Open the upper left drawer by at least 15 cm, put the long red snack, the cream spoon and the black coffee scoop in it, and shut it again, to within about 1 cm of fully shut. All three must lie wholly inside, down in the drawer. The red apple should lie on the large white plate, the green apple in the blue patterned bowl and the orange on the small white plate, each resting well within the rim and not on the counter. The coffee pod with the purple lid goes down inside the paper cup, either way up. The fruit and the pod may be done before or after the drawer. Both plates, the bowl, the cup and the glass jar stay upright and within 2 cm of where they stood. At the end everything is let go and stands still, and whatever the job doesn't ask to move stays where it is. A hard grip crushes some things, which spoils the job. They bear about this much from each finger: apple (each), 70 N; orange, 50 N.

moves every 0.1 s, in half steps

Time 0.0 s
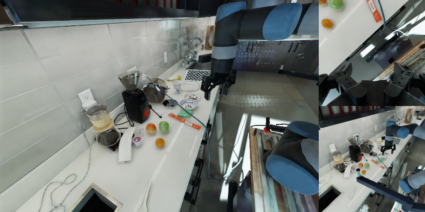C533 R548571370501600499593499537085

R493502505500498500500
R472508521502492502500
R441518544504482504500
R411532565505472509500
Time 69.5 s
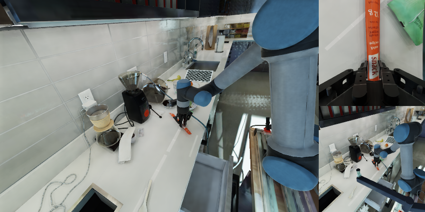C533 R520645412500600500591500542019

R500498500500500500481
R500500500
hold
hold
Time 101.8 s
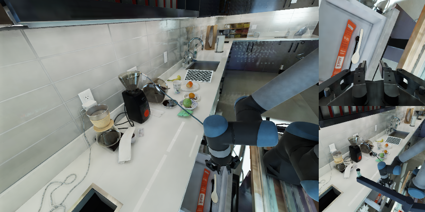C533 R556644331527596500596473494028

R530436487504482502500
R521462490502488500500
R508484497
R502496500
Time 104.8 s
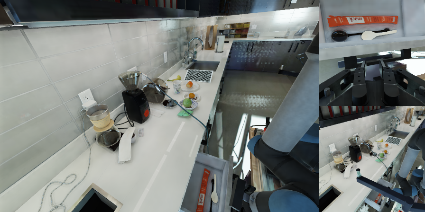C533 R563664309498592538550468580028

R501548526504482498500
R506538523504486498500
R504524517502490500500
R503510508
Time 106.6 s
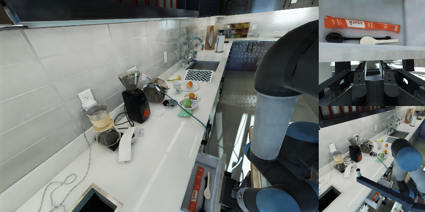C533 R553670318487589543543466583028

R470500515503498506500
R470500515503498506500
R468500515503498506500
R468500515503498506500
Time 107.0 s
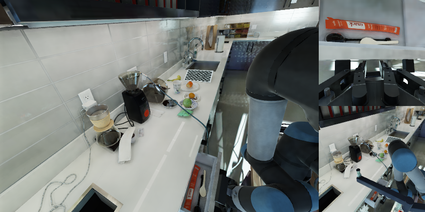C533 R548670321483588545543466583028

R470500515503498506500
R470500515
R470500515502498504500
R470500515
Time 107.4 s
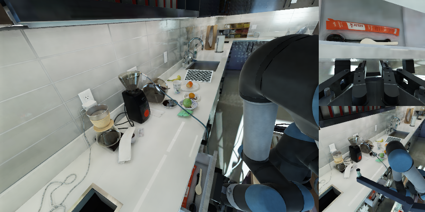C533 R543670323480587546543466583028

R470500515502500504500
R470500515
R470500515502498504500
R470500515
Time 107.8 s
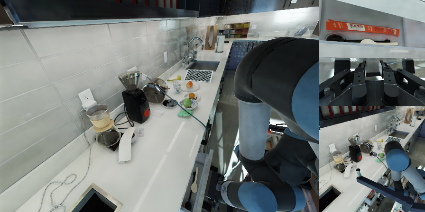C533 R538670326479586546543466583028

R470500515502498504500
R470500515
R470500515502500504500
R470500515
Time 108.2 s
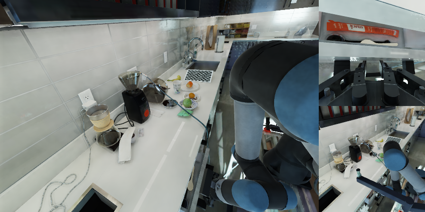C533 R534670328477585547543466583028

R470500513502498504500
R472500513
R479500508
R481500508502500502500
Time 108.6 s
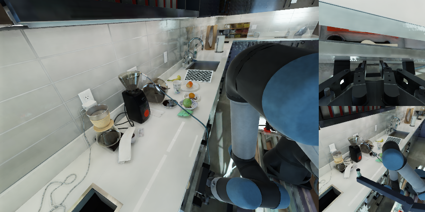C533 R530670330475585547543466584028

R481500508
R479500510
R481500510500500502500
R481500508
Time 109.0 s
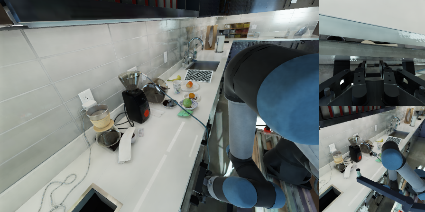C533 R527670332475584548543466583028

R483500508502500504500
R483500506
R485500506
R487500505
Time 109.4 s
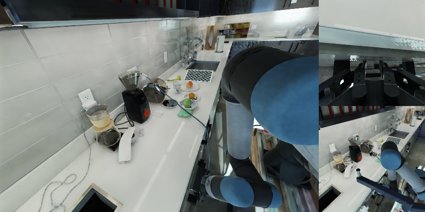C533 R524671333473583549544465583028

R487500505
R489500505
R489500505
R490498503500498502500
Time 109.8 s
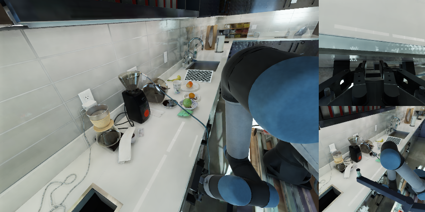C533 R523671334473583549544465583028

R490498503
R492500503
R494500503
R494500501
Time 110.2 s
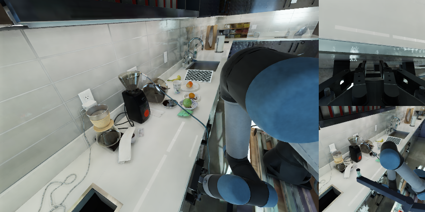C533 R522671334472583548543466583028

R492500501
R492500501
R492500503
R494500503
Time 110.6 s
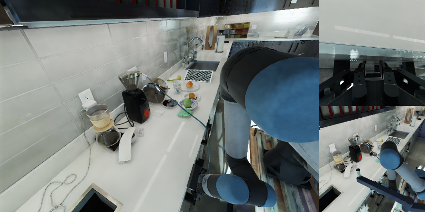C533 R521671335472583548543466583028

R492500503
R494500501
R492500501
R492500503
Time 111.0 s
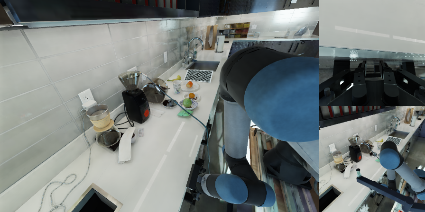C533 R521671335472583548543466583028

R492500503
R494500503
R496500502
R496500502
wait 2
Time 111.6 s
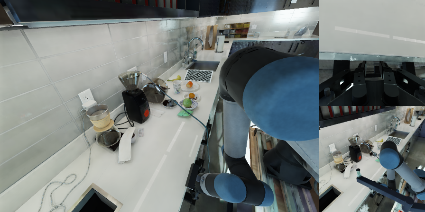C533 R520671336472583548543466583028

hold
R501492494
R510472479
R526444461498502498500
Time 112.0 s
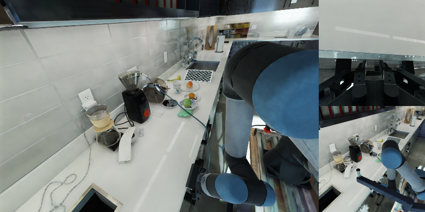C533 R521668333473583548543466583028

R546422447
R565408439496502496500
R581408440
R592416448498502496500
